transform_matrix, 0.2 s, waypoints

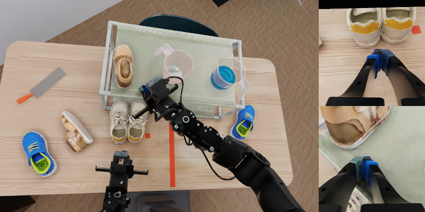R 393 135 205, 68 53 -51, 61 -79 0, 0. L 202 188 68, 79 -8 -61, -10 -99 -1, 0. Camera 155 199 864, 27 -17 -95, -2 -99 17
right matrix: 0.402 0.611 0.682 0.393 0.311 -0.792 0.526 0.135 0.861 0.001 -0.508 0.205; gripper: 0.000
left matrix: 0.609 -0.103 0.786 0.202 -0.071 -0.995 -0.075 0.188 0.790 -0.010 -0.613 0.068; gripper: 0.000

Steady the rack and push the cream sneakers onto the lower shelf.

right matrix: 0.425 0.606 0.672 0.390 0.324 -0.796 0.512 0.131 0.845 0.000 -0.534 0.193
left matrix: 0.658 -0.008 0.753 0.203 -0.010 -1.000 -0.002 0.198 0.753 -0.006 -0.658 0.034
